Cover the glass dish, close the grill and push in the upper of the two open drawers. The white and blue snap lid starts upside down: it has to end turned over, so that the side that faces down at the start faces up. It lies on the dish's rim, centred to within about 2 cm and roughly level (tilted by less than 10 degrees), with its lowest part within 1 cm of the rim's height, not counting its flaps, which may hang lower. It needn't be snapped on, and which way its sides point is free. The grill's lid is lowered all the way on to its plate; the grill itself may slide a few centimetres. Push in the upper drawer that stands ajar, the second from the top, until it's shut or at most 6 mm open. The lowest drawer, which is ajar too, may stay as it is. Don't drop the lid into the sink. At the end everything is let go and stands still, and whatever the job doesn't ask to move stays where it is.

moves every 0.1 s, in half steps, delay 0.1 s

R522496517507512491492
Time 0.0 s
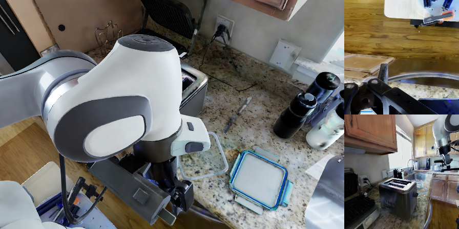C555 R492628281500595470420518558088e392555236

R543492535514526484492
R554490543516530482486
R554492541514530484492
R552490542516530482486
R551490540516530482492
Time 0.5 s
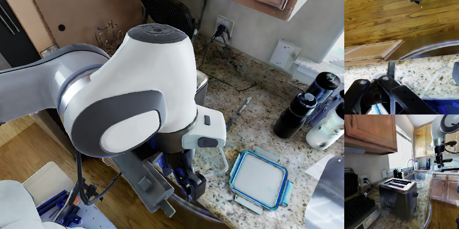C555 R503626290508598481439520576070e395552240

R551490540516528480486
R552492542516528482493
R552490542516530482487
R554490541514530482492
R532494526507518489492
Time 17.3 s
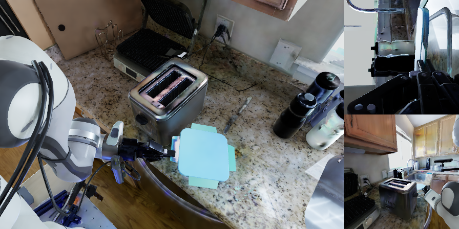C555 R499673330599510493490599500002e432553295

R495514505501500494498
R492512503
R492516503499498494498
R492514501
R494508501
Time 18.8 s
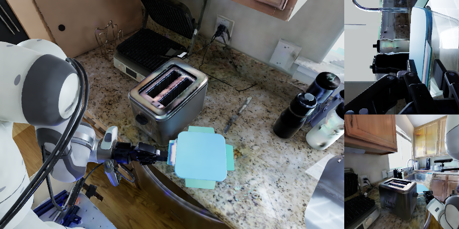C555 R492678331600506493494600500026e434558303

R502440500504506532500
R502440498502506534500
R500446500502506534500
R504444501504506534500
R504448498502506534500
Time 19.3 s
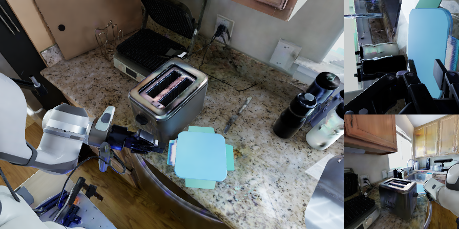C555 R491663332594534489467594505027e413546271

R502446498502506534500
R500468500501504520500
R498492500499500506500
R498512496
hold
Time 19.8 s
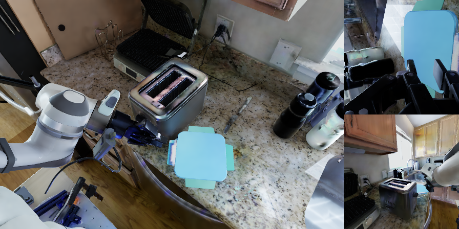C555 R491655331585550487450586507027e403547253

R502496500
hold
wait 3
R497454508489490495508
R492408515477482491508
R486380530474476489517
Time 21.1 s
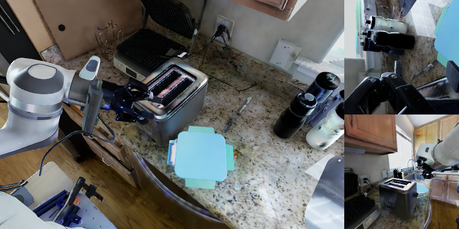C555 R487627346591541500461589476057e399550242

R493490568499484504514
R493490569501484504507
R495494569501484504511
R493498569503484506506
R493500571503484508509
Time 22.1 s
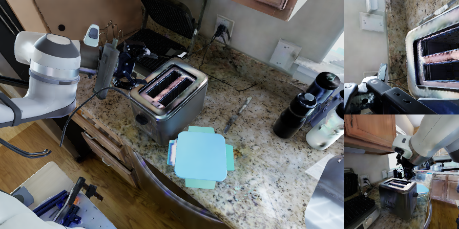C555 R483625381584548527462586467088e409546258

R495502569505482505500
R495498571505482507500
R495498571503480508500
R495498571503480508500
R493498571505480507500
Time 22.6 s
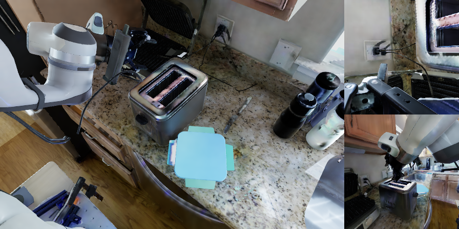C555 R481626399575551542462585463088e416545267

R495496571505480505500
R496494565503480506500
R497494555503482506500
R497494543502486504500
R499496522502492502500
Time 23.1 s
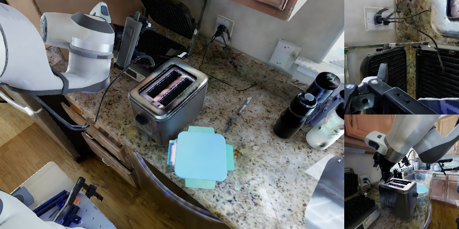C555 R479625415564554555464584460088e422546276

R497498521500494502500
R497494521500494502500
R499494524500492502500
R500498518500494502500
R500496516502494502500
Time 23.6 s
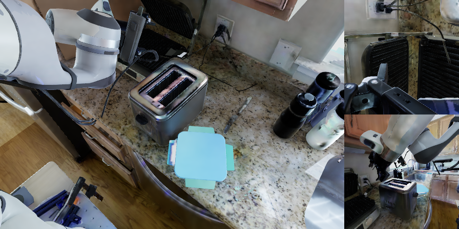C555 R478625421559554559465584458088e424547280

R498494516
R498496516500494502500
R500498514
R501496508
R501496504
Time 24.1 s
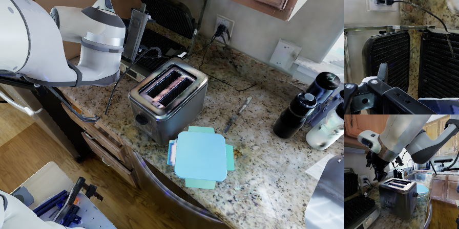C555 R478625424556555562466584457088e425547282

hold
hold
hold
hold
hold
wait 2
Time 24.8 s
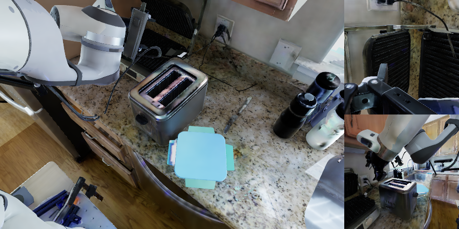C555 R478624424556555562466584457088e426548283

R502502530502498500500
R503506558504496499500
R506510576
R506512576502496502500
R503504572502494502500
R503504570
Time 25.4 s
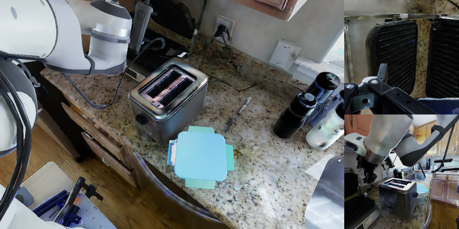C555 R479626439554554564467584458088e431552293

R505508572502496500500
R501506574504496499500
R501506572
R507508570504496501500
R507506572
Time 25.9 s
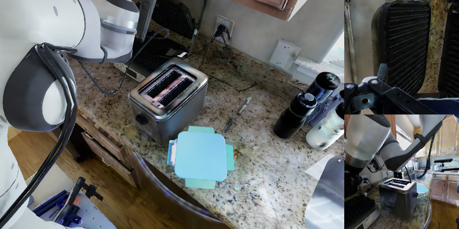C555 R479628456552553567468585458088e437560306

R507506568502496500500
R515506569502496500500
R525504567
R529504557
R533508554
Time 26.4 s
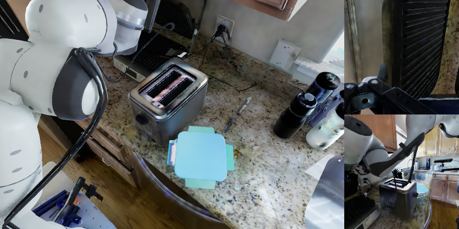C555 R483629473550552570469586459088e442571318

R539506555
R534502544
R525514537
R520520530
R519516524
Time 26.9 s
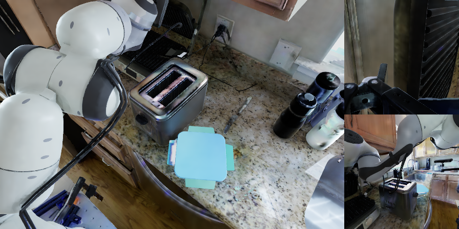C555 R490632483550552570469586459088e446583326

R512514517
R503500506500500500476
R502498504500500500476
R500502500500500502480
R500502498500500502490
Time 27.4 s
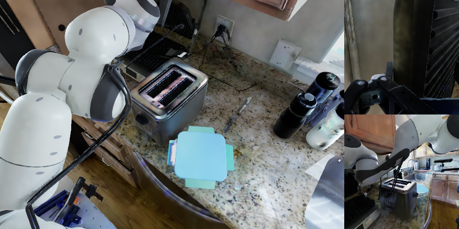C555 R492633486550551570469586459069e447587329

R492508487
R485506478496500502500
R473506461493500505500
R466506454493500507500
R459508445491500507500
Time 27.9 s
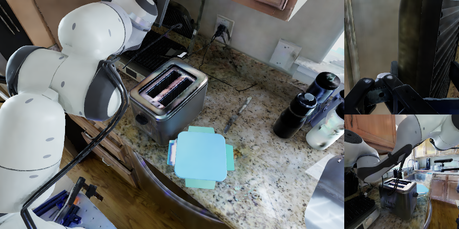C555 R489632482549554569467584457064e446582326

R456508439491500507500
R453512435491500509500
R453514435491500509500
R456516439491500507493
R458516441491500507493
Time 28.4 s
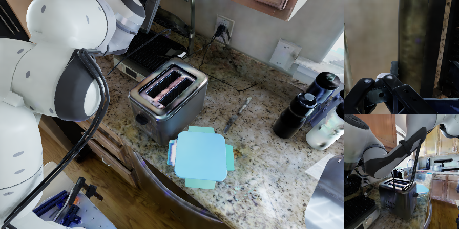C555 R478634468545561565463579451063e441568316

R458516441491500507493
R458518441493500507500
R460520443493500505500
R459528445495500505500
R476520467
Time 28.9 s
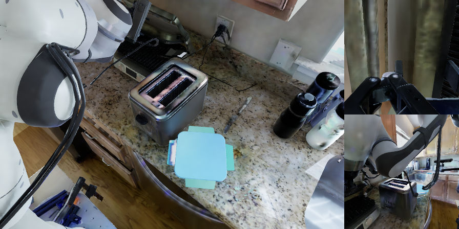C555 R467639454542568560459573446054e436560307

R482522472498500502500
R482530470
R482530470
R483532474500500502500
R485536480
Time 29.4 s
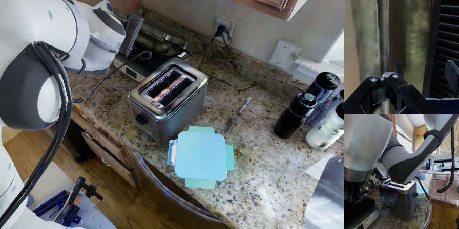C555 R461647445541571558457570444054e434557304

R487534479
R488538483
R492538487502500500500
R488556481
R490554485
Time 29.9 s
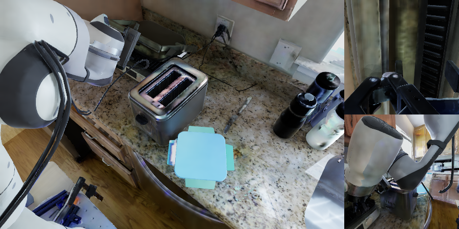C555 R457659440540572557456570443054e433558305

R500520498
R502516500
R502518498500500500500
R500520498
R502514500
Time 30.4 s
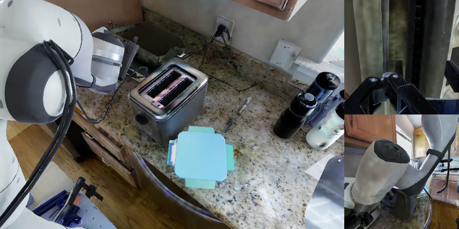C555 R455669437539573556456569442054e434560308

R504508501
R502510502
R502510502
R502502500
R500498498
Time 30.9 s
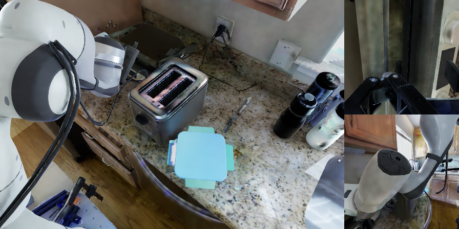C555 R454673436539573556456568442054e434561309

R497500494
R498498496
R498500496
hold
hold
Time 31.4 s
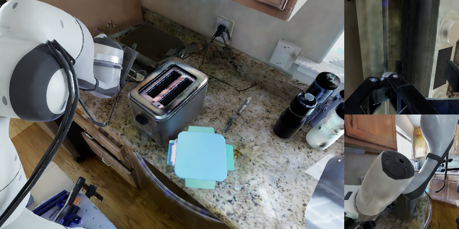C555 R453673435540572557456569443054e433561309

hold
R481482480500496502500
R461464461501492506500
R445468449499484510495
R441492451498478514495
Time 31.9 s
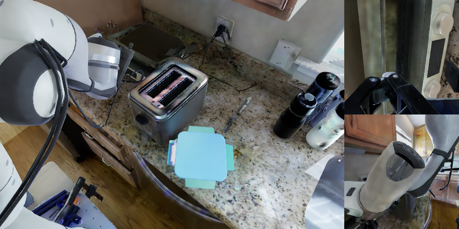C555 R448669431535573559457568441054e432558305

R444516457496476519493
R448512458498478516500
R449504452500482514494
R449508448498486514500
R457514445496488515492
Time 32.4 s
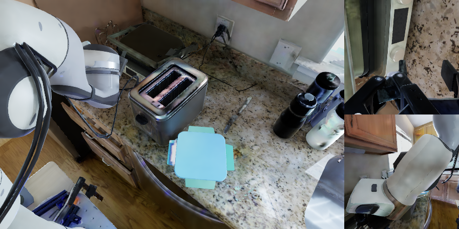C555 R433670419513577562460561432044e430554298

R461516445496490513500
R464516440495494511492
R468516440495498509495
R474520437493502507492
R478522436493504507495
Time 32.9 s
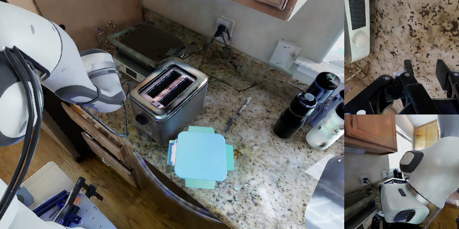C555 R423675404501581559458554427032e430552294

R481524434493506505492
R486524435493506505495
R490526435490508503492
R490528435490508501495
R490530435490508501491
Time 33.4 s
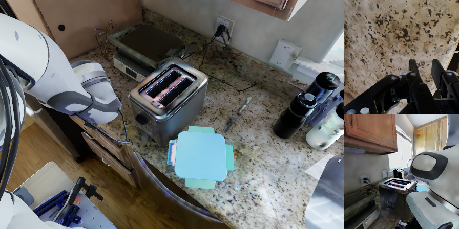C555 R419682387501585552451546425020e427550289

R490530437492506501494
R490532441492506501491
R490534441492506499495
R487540443490504497491
R483544448490504497494
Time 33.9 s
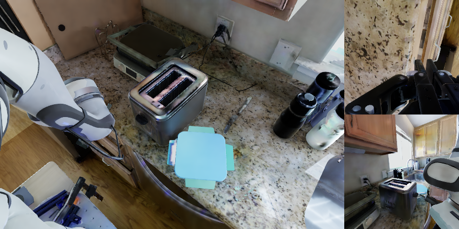C555 R417691371503590544447539425007e425549287

R481554460490506497495
R482562468492506497500
R478568485491508495500
R477566497493510495500
R475566509493510493500
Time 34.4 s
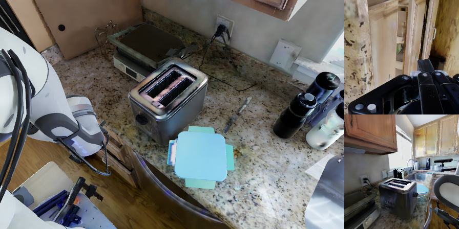C555 R412705362509593537444535425001e427552294

R476568517493510493500
R477566525495510493500
R479564527495512493500
R481556529497512492500
R483548526497508494500
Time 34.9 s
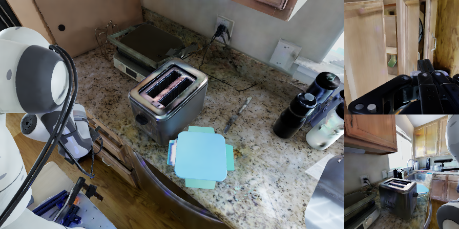C555 R407722367518593531439535429001e430562311

R487538524498506496500
R494520513
R493516511498504496500
R493514511
R492520513499504496500
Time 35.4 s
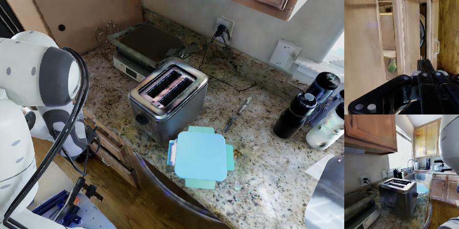C555 R405729371523593528437537432001e429568319

R493518511
R495514509498504498500
R495512509
R495514509
R495514509500502500500
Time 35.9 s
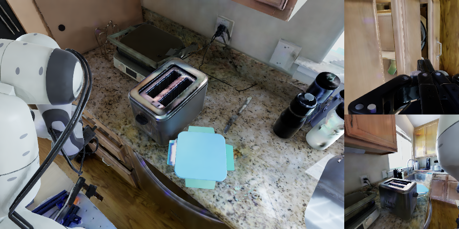C555 R403733373526593527436537433001e429572323

R497508506
R497504504
hold
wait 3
R501528510504498498500
R503556520507494493500
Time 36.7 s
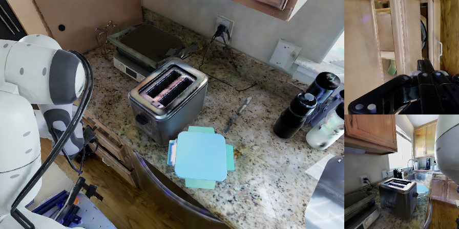C555 R403734374526593527435538434001e428575325

R503576524509494493500
R503574526507494493500
R508562527509492493500
R506564528509492493500
R505564526509492493500
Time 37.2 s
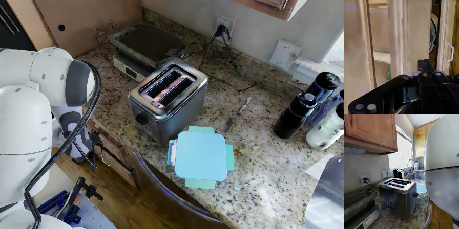C555 R405751380531588535442547433001e427589335

R510556529509494493500
R507530521508498497500
R513512523507498495500
R520500528509498493500
R520502530511500493500
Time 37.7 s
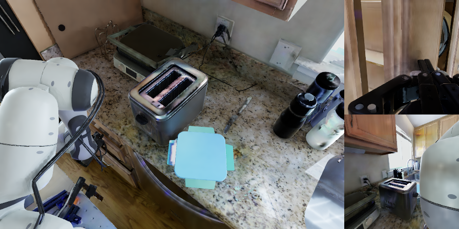C555 R407761385534584542448554434001e425599340

R522502529509500493500
R517502524507500495500
R512500519506500497500
R512500517506500497500
R507500511
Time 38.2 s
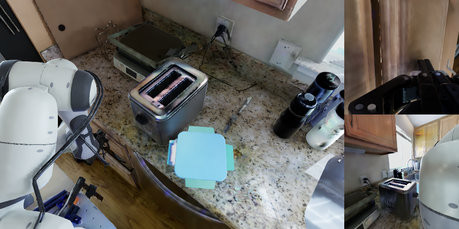C555 R411761390538580547450561438001e423601340

R510500513504500498500
R510500513503500496500
R512500517505500495500
R510498515
R507498511
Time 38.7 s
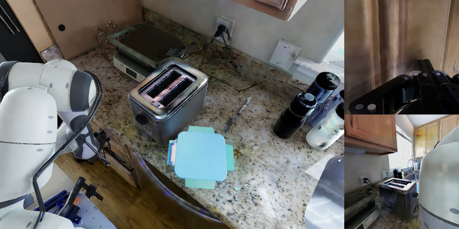C555 R412761392540578549452563439001e422602341

R507498511
R507498511
R507498511
R507498511
R507498511
R507498511
R507498511
R507498511
R507498511
R507498511
R507498511
R507498511
R493490491497500504514
R476482469489500509506
R468470456483500512519
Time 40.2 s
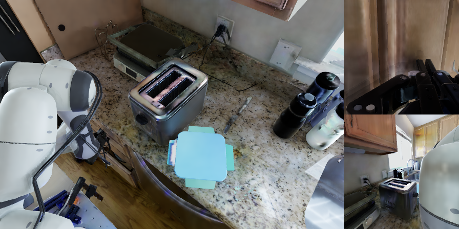C555 R411761391538579548451561438008e422601340

R470466455485500510511
R477464465487500510540
R482460466487500510536
R486452470487500510540
R486452470487500510540
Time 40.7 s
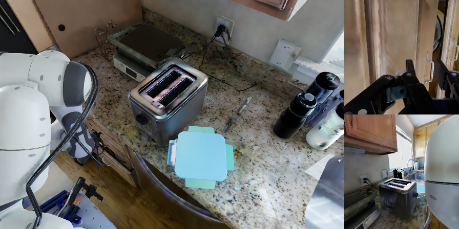C555 R404752381530588538445548431034e424591336

R493474481493502505540
R499492494498500500540
R500502500500500498530
R498502500500500500521
R498498502500500500512
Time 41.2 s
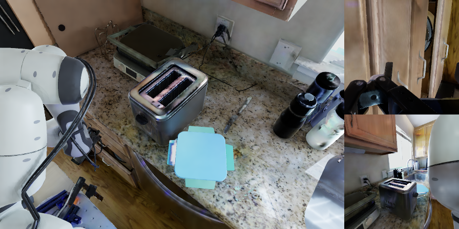C555 R403748378527590534444544430080e425586333

hold
hold
hold
hold
hold
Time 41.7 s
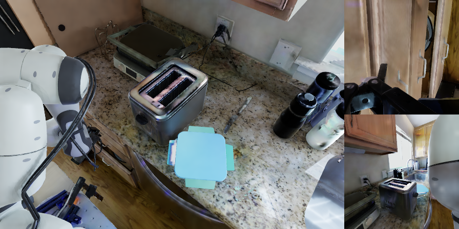C555 R403748378527590534444544430088e425586333

hold
hold
hold
hold
hold
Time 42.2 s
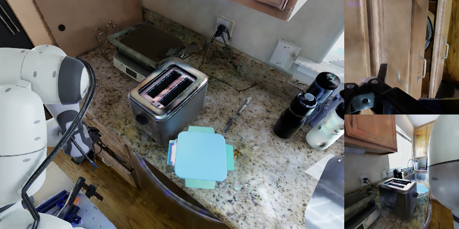C555 R403748378527590534444544430088e425585333

hold
hold
hold
hold
hold
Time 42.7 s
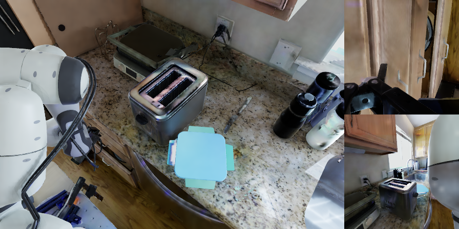C555 R403748378527590534444544430088e425585333

done
